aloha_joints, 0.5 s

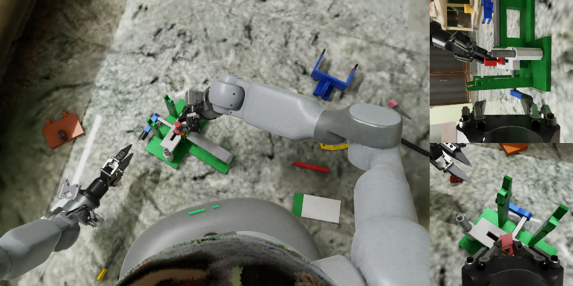R joints -12 67 -53 66 23 -28 -34, 469 38 113, 8 49 -87, 99 -16 0, 17. L joints 27 -43 81 -59 28 -2 -57, 415 196 125, 68 -68 -25, -19 17 -97, 61. Camera 115 -5 1261, 24 -5 -97, -20 -98 0
[0.478, -0.750, 1.406, -1.032, 0.481, -0.031, -0.999, 0.63, -0.209, 1.169, -0.930, 1.154, 0.406, -0.490, -0.588, 0.18]

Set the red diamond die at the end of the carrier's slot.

[0.478, -0.750, 1.406, -1.032, 0.481, -0.031, -0.999, 0.64, -0.206, 1.187, -0.938, 1.109, 0.402, -0.451, -0.613, 0.00]
